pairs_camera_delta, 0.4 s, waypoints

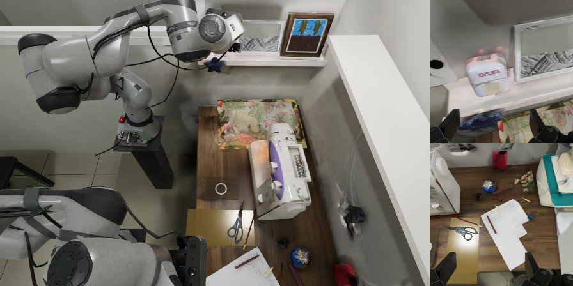R -28 319 575, 49 43 76, -3 87 -48, 88. L 34 -388 936, 13 -26 96, 97 22 -7, 88. Camera 1064, 0 -50 -86

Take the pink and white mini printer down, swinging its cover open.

L: position x=+3 y=-20 z=+37 rotation rx=+2.2 ry=-5.5 rz=-13.2
